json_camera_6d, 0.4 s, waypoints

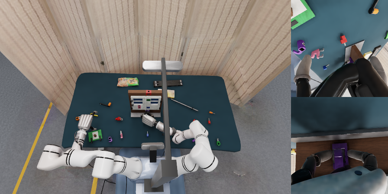R 18 139 1326, 0 -50 86, -100 -6 -4, 31, tips 14 94 120, 4 124 151, -8 78 94, -25 82 77, -43 76 77. L -358 173 1164, 56 11 82, 3 -99 11, 100, tips 29 68 141, 40 161 142, 34 75 79, 51 74 70, 61 80 51. Camera 1255, 0 -51 -86
{"right": {"position": [0.018, 0.139, 1.326], "rotation": [-0.074, 0.862, 0.502, -0.997, -0.063, -0.039], "gripper": 0.031, "thumb": [0.014, 0.094, 0.120], "index": [0.004, 0.124, 0.151], "middle": [-0.008, 0.078, 0.094], "ring": [-0.025, 0.082, 0.077], "little": [-0.043, 0.076, 0.077]}, "left": {"position": [-0.358, 0.173, 1.164], "rotation": [-0.824, 0.037, 0.565, 0.034, -0.993, 0.115], "gripper": 0.100, "thumb": [0.029, 0.068, 0.141], "index": [0.040, 0.161, 0.142], "middle": [0.034, 0.075, 0.079], "ring": [0.051, 0.074, 0.070], "little": [0.061, 0.080, 0.051]}}

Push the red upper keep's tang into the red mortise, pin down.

{"right": {"position": [0.021, 0.148, 1.313], "rotation": [-0.073, 0.866, 0.495, -0.997, -0.067, -0.030], "gripper": 0.038, "thumb": [0.014, 0.094, 0.120], "index": [0.004, 0.123, 0.151], "middle": [-0.008, 0.078, 0.094], "ring": [-0.025, 0.082, 0.077], "little": [-0.043, 0.076, 0.077]}, "left": {"position": [-0.339, 0.171, 1.187], "rotation": [-0.804, 0.082, 0.589, 0.030, -0.984, 0.178], "gripper": 0.056, "thumb": [0.024, 0.086, 0.130], "index": [0.044, 0.135, 0.145], "middle": [0.034, 0.075, 0.079], "ring": [0.051, 0.074, 0.070], "little": [0.061, 0.080, 0.051]}}
